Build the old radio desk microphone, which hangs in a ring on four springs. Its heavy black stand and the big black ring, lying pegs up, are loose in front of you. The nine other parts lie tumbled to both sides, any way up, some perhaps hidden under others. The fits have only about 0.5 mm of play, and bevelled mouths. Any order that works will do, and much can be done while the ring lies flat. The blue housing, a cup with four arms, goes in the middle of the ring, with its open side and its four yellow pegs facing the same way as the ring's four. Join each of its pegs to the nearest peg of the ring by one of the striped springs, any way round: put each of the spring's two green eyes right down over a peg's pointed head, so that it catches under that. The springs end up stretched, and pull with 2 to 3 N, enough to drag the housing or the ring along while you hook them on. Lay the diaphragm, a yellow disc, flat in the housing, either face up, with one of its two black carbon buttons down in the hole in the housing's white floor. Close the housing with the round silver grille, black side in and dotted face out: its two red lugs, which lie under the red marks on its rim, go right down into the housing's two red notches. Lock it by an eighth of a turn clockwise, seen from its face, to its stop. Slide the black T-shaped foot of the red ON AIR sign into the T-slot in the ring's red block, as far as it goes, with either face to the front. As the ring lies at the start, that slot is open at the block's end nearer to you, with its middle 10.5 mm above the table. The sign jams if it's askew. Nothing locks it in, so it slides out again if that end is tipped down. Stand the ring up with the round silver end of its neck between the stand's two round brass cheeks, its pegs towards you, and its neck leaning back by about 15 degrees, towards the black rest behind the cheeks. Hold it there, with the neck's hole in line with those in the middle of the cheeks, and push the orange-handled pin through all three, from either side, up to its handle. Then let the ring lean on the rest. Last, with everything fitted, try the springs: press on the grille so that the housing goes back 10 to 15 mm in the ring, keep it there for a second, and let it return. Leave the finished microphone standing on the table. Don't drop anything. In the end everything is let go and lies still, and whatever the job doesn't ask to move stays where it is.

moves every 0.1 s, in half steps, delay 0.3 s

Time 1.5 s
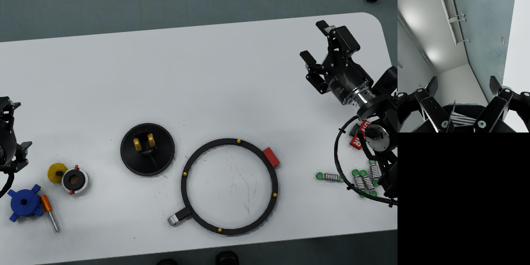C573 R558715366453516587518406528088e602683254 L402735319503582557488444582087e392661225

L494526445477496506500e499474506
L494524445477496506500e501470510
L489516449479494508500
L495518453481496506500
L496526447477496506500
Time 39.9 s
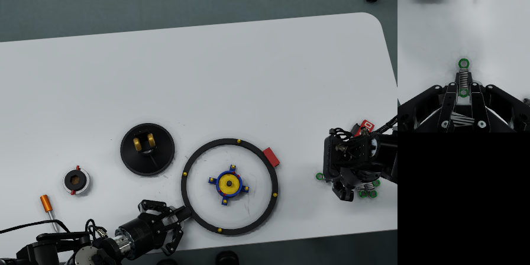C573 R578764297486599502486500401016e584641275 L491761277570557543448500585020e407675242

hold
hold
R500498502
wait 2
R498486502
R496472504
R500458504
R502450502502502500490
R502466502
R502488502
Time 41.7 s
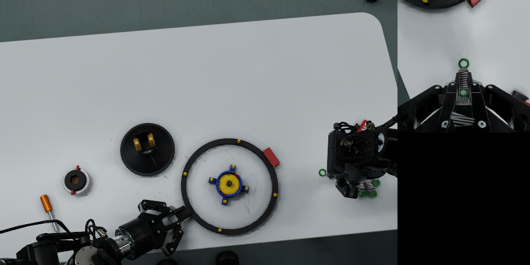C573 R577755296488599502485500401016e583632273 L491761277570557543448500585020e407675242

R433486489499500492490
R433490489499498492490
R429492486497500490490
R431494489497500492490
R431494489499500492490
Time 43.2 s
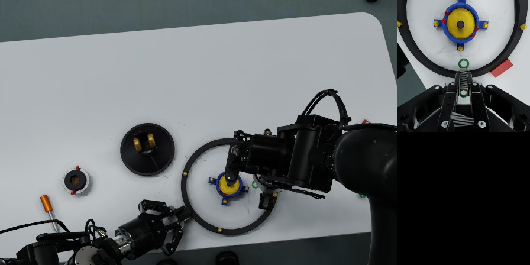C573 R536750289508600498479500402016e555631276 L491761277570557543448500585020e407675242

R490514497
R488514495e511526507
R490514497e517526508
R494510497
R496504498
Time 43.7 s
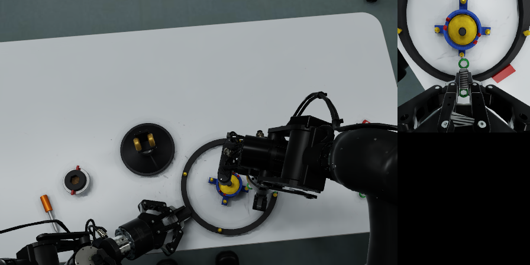C573 R534753289509600497479499402016e556635277 L491761277570557543448500585020e407675242

hold
hold
hold
R496502498502500502490
R496506498502502504490
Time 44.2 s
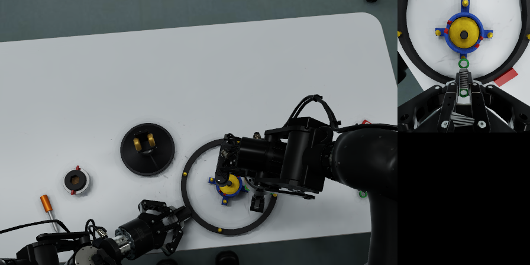C573 R534754289509600497479499402016e558637278 L491761277570557543448500585020e407675242

R496508496
R500508500
R498512500500500498490e508520505
R498518502500498496490e504528504
R498520500498500498490
R500518500498500496490
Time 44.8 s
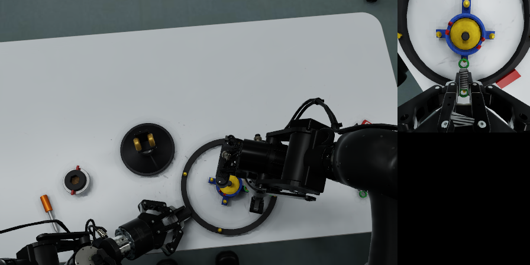C573 R533756289508600498478499402016e559639278 L491761277570557543448500585020e407675242

R506508497
R513502495500500496490
R510500499
R510498499500500496490
R514498498499500494490
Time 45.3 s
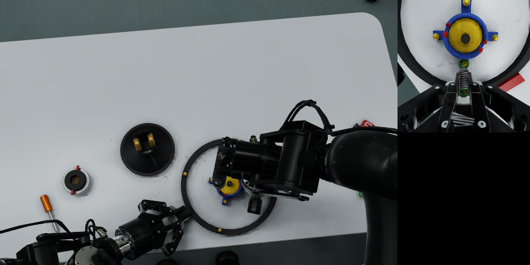C573 R534759288511599496478499402016e558643279 L491761277570557543448500585020e407675242

R516498498499500494490
R512498499
R508498501
R504500500
hold
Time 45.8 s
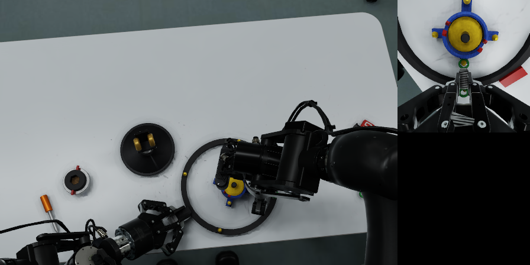C573 R537759287515599495477499403016e558643279 L491761277570557543448500585020e407675242

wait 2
R502502502504500504490
R502504502505500511490
R502504500502502514490
R500508500506502523490
R500510502509500531490
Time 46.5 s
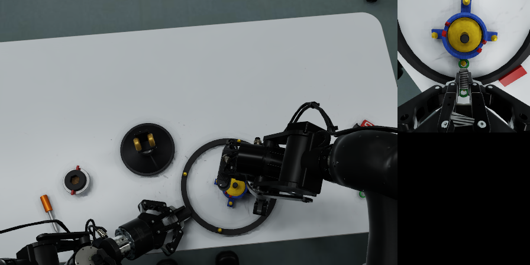C573 R537759288511599497478500403016e561642279 L491761277570557543448500585020e407675242

R504510498507502531490
R504510498505504527490e565514493
R502506498502502514490
hold
R496498502
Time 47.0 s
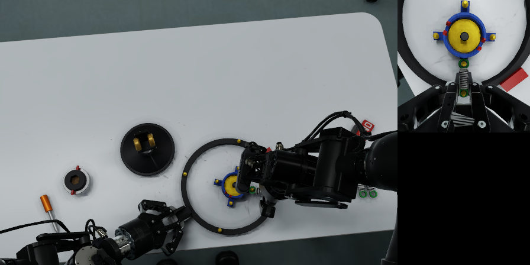C573 R537761288488599503478500402016e572643278 L491761277570557543448500585020e407675242

R496498500
hold
hold
hold
hold
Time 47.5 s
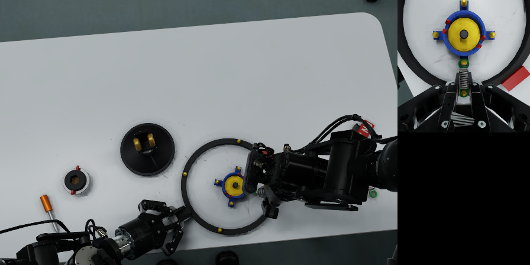C573 R537761288486599503477500403016e576644278 L491761277570557543448500585020e407675242

hold
R500500502500500500514
R500500502500500500512
R500500500500500500509
hold
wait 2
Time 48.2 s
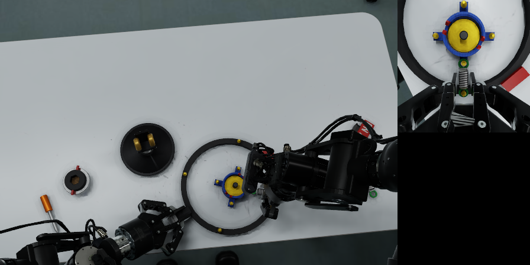C573 R537761288486599503477500403026e576643277 L491761277570557543448500585020e407675242

hold
R500484500
R502468500
R512452505498510498500
R523444507498518498500
R537450512496528496500
R549458513495536493500
R561474517495536493500
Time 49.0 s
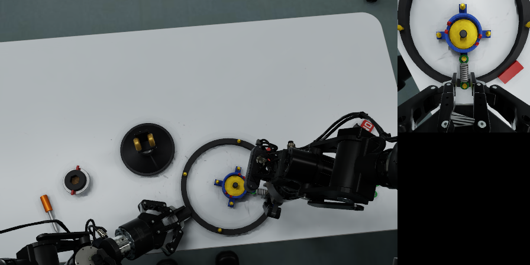C573 R539753288487599502472498404026e579638276 L491761277570557543448500585020e407675242

R571488518494536495500
R549498511496524496500
R549502511496522496500
R563504511494528495500
R557504510496524496500
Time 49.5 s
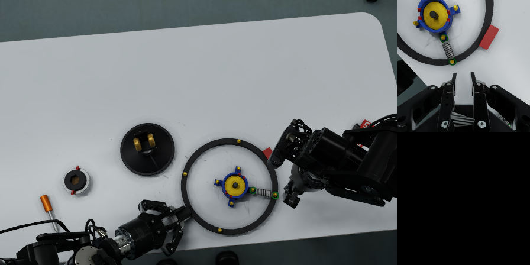C573 R552747291492600500445496416026e588632271 L491761277570557543448500585020e407675242

R555504510496524496500
R565504511494530495500
R557504510494526495500
R555504510494526495500
R565506511494530495500
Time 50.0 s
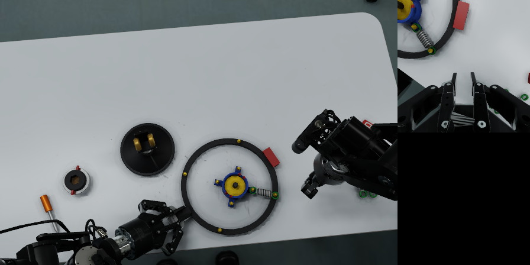C573 R567748294495600498428495431026e593633269 L491761277570557543448500585020e407675242

R557506508496524496500e521510490
R557504508494524495500
R565504511494530495500
R555504510496524496500
R556508506494526495500
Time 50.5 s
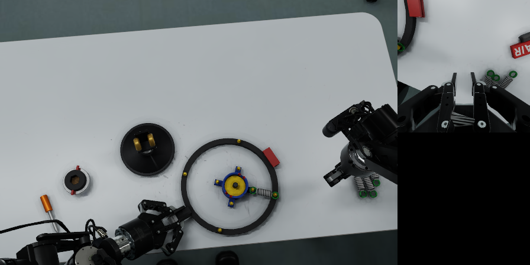C573 R582749297498600494413495452026e597635267 L491761277570557543448500585020e407675242

R561508509494530495500
R551508507494524495500
R540514504494522495500e489516513
R534522504496522496500e482520516
R532522503496518496500
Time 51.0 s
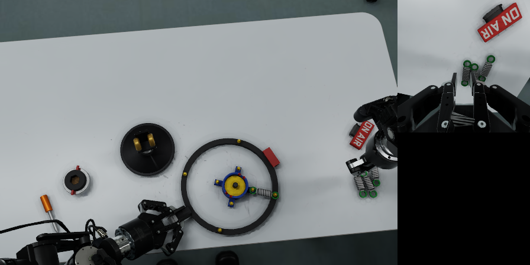C573 R595751299499600490404497473026e598639267 L491761277570557543448500585020e407675242

R524516505496514498500
R518514502496512498500
R514514499496510498500
R510514499496508498500
R508512499498508498500e483512510
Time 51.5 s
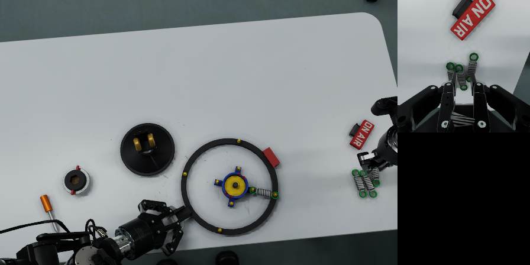C573 R602755301500599488401499488026e596643269 L491761277570557543448500585020e407675242

R508512501498508500500e483510512
R512510503498506498500
R508508501498506498500
R504506496
hold
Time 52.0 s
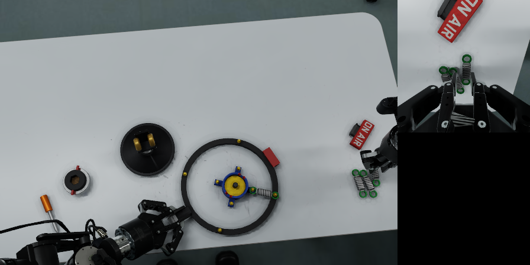C573 R604758301500599487400499494026e594646271 L491761277570557543448500585020e407675242

hold
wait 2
R500508500
R500514500
R500524498
R500530500
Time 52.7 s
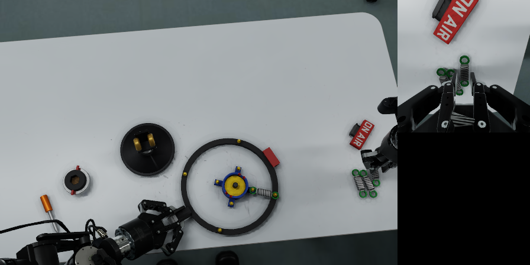C573 R605759301501599486400500496026e594649271 L491761277570557543448500585020e407675242

R498522500
R498514500
R498506504502498500473e487504507
R496502502502498500473e489500507
R500500500500500500485
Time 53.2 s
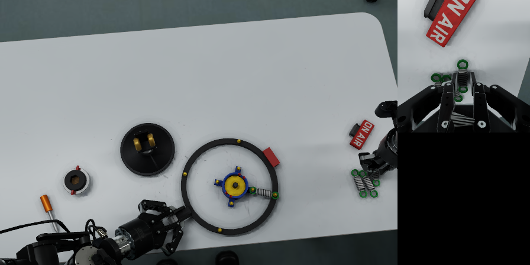C573 R605764301501599486400500496021e593653272 L491761277570557543448500585020e407675242

R500500500500500500485
R500500500500500500485
hold
hold
hold
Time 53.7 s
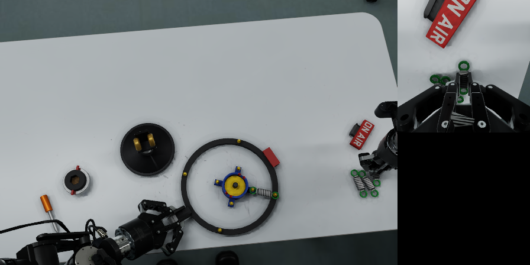C573 R605764300501599486400500496016e592651272 L491761277570557543448500585020e407675242

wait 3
R498486502
R496472504
R499456506
R502448502
R502466502
R500488504e494486501
Re492496503
hold
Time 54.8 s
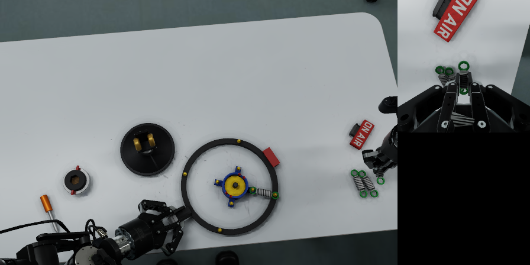C573 R605755301501599486400500496016e592646272 L491761277570557543448500585020e407675242

R498498504
hold
hold
hold
hold
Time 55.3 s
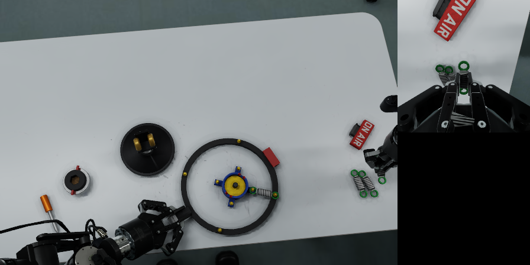C573 R605755301501599486400501496016e592644272 L491761277570557543448500585020e407675242

R477488493498506504490
R455476487495514506490
R441478484495514506490
R434484481496510504490
R436490481494508503490
R436492481496506504490
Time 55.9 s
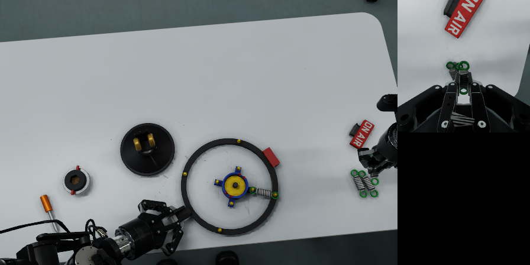C573 R597752299496599484400497504016e590641272 L491761277570557543448500585020e407675242

R434496479496506502490
R434496479496504502490e459482512
R434496481496504502490
R434496481496506502490
R436498481496506502490
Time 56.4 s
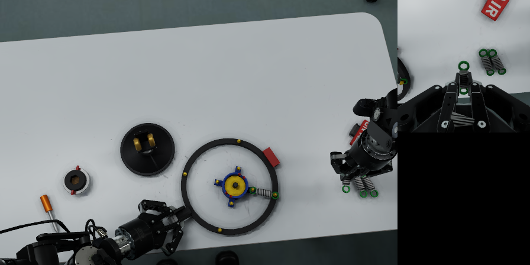C573 R579750294492598481401494513016e584635274 L491761277570557543448500585020e407675242

R434498479496506502490
R430496478496504502490
R432496479496504502490
R434496481496506502490e475496503
R432498479496506502490e478498502
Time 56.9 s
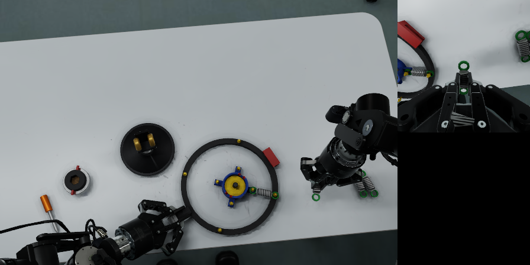C573 R562750289488597478402493520016e575632275 L491761277570557543448500585020e407675242

R432498481498506504490
R432498479498504504490
R432498479496506502490
R434498479496506502490
R434498479496504502490
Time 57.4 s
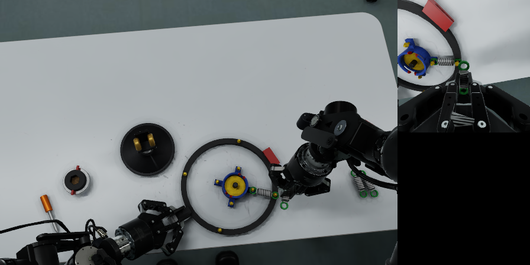C573 R544749284484596476404491528016e568631276 L491761277570557543448500585020e407675242

R432498479496506502490
R434498479498506502490e484508502
R463498486e500508502
R469506487496504504490
R467512490496508504490
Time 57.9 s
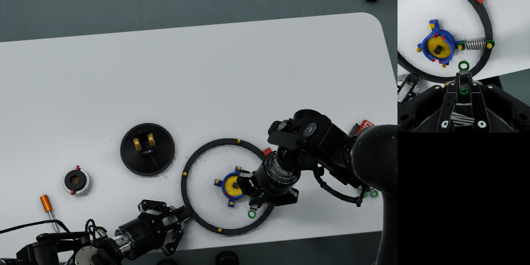C573 R527748279481595475407490535016e560632276 L491761277570557543448500585020e407675242

R463512488496508504490
R471510489496506502490
R479508492
R488504495
R492508495498502502490e508514503
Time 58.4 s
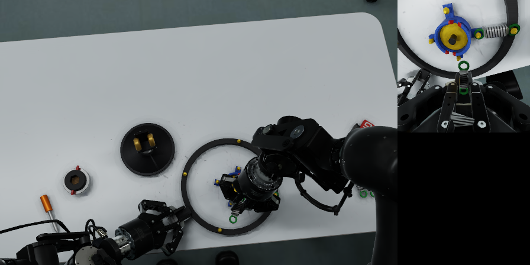C573 R519750277476593473409489541016e559635277 L491761277570557543448500585020e407675242

R492512497e512518505
R492514497498504500490
R492514499
R492514497500502502490
R494510495
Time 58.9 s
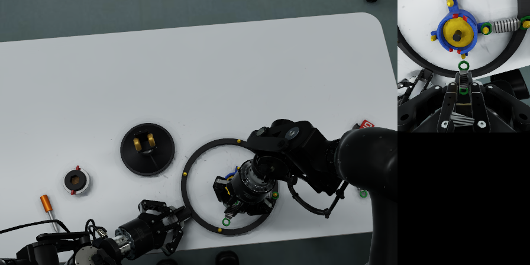C573 R516752276475593473410489543016e559638278 L491761277570557543448500585020e407675242

R498506496
R498504498
hold
hold
hold
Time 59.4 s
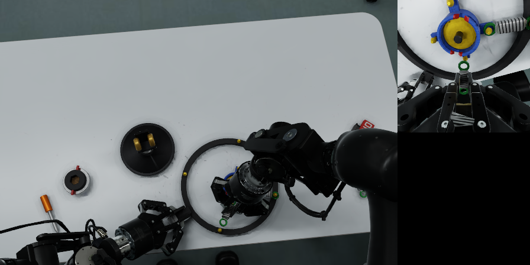C573 R515754276474593473411488544016e558640278 L491761277570557543448500585020e407675242

hold
R500502498
R500504498
R500506498498500500490
R502506500
R502506498
R500508498
R500514500496500500490
